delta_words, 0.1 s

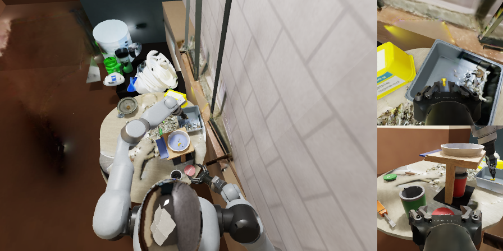R 22 1207 308, -68 47 56, 64 0 77, 85. L -10 1250 700, 34 91 24, 60 -1 -80, 23. Camera 1281, 0 89 45, 100 -1 0

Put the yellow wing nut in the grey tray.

R right 0 tipaway 0 open 1 L left 1 up 3 tipaway 0 open 1
